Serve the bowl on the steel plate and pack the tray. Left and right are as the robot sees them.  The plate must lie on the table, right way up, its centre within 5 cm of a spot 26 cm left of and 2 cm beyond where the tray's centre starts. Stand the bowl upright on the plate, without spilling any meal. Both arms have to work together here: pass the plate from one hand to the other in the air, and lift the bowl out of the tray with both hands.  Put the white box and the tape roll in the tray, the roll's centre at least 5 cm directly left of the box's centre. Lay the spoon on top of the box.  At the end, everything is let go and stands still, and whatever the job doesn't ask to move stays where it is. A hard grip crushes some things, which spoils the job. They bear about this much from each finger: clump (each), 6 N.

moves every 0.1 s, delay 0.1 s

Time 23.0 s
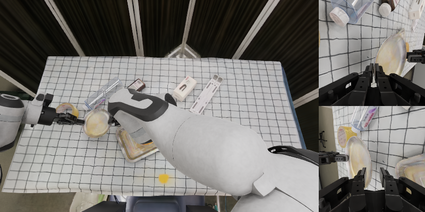C569 R450687302429570502570571500026e540564235 L414691305577564497564423500004e416563240

R509494499500500497500 L499500498
R519486500500500493500 L499499498
R534482499500501490500 L493502495500496501496
R545479497500502488500 L487506492500494502496
R549478493500503488500 L483508490500492503496
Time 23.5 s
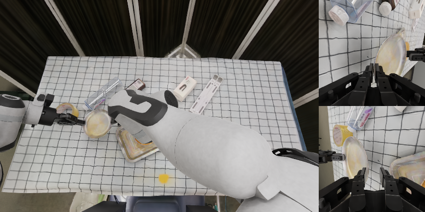C569 R454687303434575501575566503026e541563234 L414692304577564496564423501004e416564241

R551485489500503487500 L477513489501488505496
R552493487499503487500 L474516489501485506496
R549500486499503488500 L474518488502483506496
R549504487499503488500 L477522489502485505496
R549505488500503488500 L481526490502488504496
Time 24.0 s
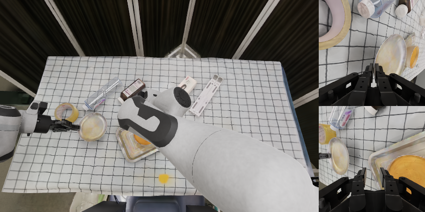C569 R472685301446584501584554503026e545557225 L406698300573568505568427511004e415564240

R547504490500503489500 L484529492502491503496
R546503491501503489500 L488530496501494502496
R543502492501503489500 L491528500501496501496
R539500493501503490500 L494524503501497501496
R533499495502504492500 L494520506
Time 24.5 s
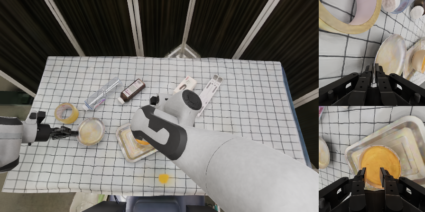C569 R489690297458591499591542503026e547554221 L402707295571570511568429516004e413566242

R523496497502504494500 L494514508
R519496498502504495500 L494509509
R517495500502504496500 L494505510
R516495500502504496500 L495503510502498501496
R515495501503503496500 L495502509502498501496
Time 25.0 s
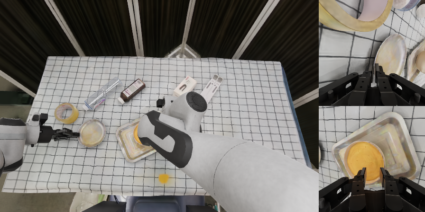C569 R497692295464593498593536502026e548553219 L402711295570570511568429516004e412568245

R514495501503503496500 L496502507
R513495501503504497500 L497502504
R513495501503504497500 L498502502
R512494502502504497500
R509493502502504498500
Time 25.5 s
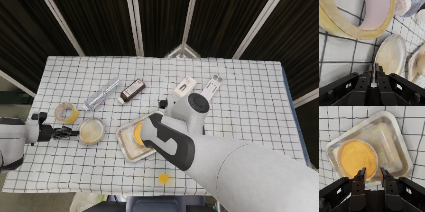C569 R501693294467594499594533503026e549553218 L400712297570571513569429516004e411569245

R506493503502504498500
R504492502502503499500
R504493502502503499500
R503493502502503499500
R503493502502503499500
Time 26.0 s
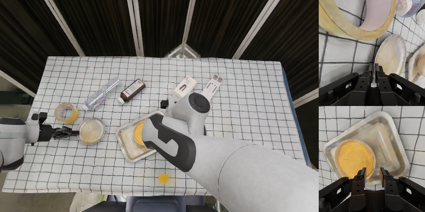C569 R502693294468595499595532502026e549553218 L400712297570570513569429516004e411569245

R503495501502502499500
R502497500
hold
hold
R498502501
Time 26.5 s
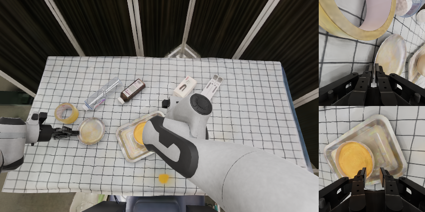C569 R503690294469595502595531500026e549552216 L400712297570570513569429516004e411569245

R498502501
R498502501
R498502501
R498502501
R499502501
R499502502
R500502502
R500502502 L500499500500500500514
R500502502 L500499500500500500509
R499502502 L500499500500500500509
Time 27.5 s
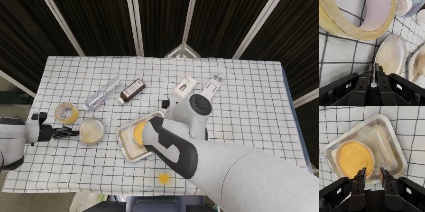C569 R503691294469595502595531501026e549552215 L401712297570570513569429516010e411569245

R499502502
R499501502
R499500502
R498499502
R498499502
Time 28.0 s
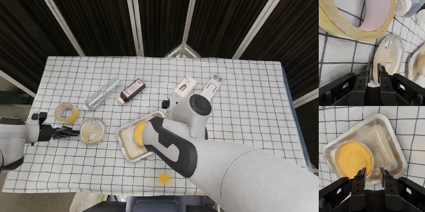C569 R503691294469595502595531500026e549552216 L401712297570570513569429516013e411569245

hold
hold
hold
L491490497
L482480495
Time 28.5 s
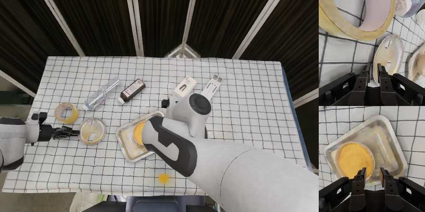C569 R502691295469595502595531500026e549552216 L400712297570570513569429516013e411569245

L486460494500502503500
L494442492499504505500
L518434492497506508500
L540433491496506511500
L555451490496506511505
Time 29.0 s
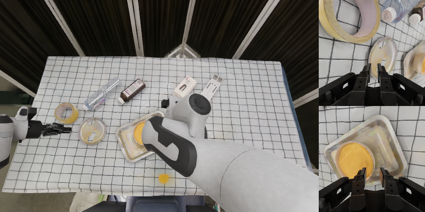C569 R502691295469595502595531501026e549552216 L396699299566574513573433513013e414562237

L560471488496505511505
L558488485496505510500
L553498484496505510500
L549502486496505510500
L547501488496504510500
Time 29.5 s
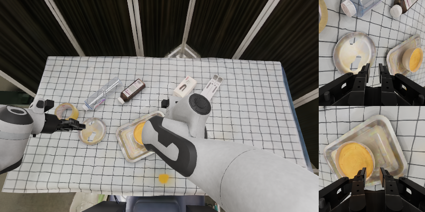C569 R502691295469595502595531501026e549552216 L417688299558581509581442509018e425552222

L547499490496504510500
L547498492497504510500
L547497492497504510500
L546497492498504511506
L546497492498504511506
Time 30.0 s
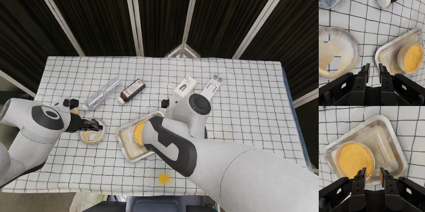C569 R502691295469595502595531501026e549552216 L436689298550587504586450506019e431550217

L545497492498504511500
L545498492498504510500
L541499493498504510500
L535500493498503509500
L528500494498503508500
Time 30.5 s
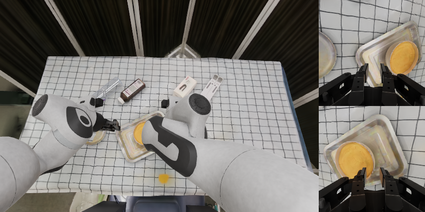C569 R502691295469595501595531501026e549552216 L454689298541591501591459502024e436549215

L517500494499502507500
L512501495499501506500
L509502495499501505500
L509503495499501505500
L508504495499501505500
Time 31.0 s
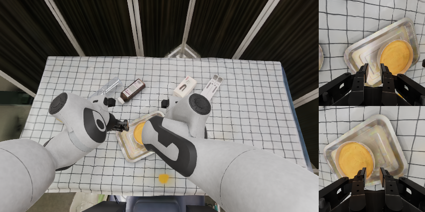C569 R502691295469595501595531501026e549552216 L462689297537593500593463501024e438549214

L508505495499501505500
L508505495499501505500
L508506495498501505500
L507506496498501505500
L504506497498501505500
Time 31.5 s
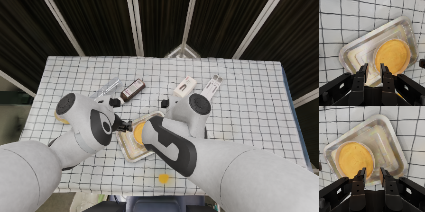C569 R502691295469595501595531501026e549552216 L466689297535594500594465500024e439549214

L501506498499501504500
L499506498499500504500
L498506498499500504500
L498506497499500503500
L499506497498500503500
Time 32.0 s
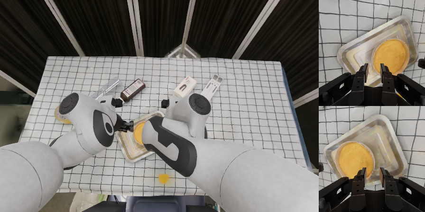C569 R502691295469595501595531501026e549552216 L467689297533594500594467499024e440549214

L499506497499500503500
L499505499
L499504500
L499502500
hold
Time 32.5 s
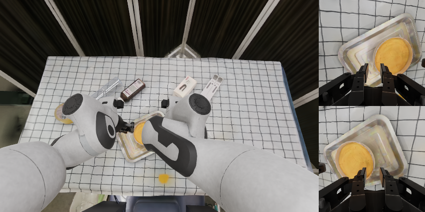C569 R502691295469595501595531501026e549552216 L467691296531595499595469499024e440549215

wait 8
R499507500 L502507502
R497513500 L504513502
R495518500 L506518502
R495518500 L507517501
R494520501 L509516502
